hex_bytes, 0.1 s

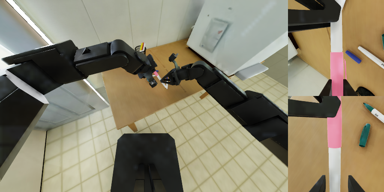R 111 355 309, -73 65 22, 51 30 80, 23. L 52 318 346, 54 68 49, -72 68 -14, 11. Base. Camera 470, 0 87 50, 100 0 0

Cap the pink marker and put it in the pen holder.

7F97FE8008017F47FFC1E800800800800800800FFF800800800
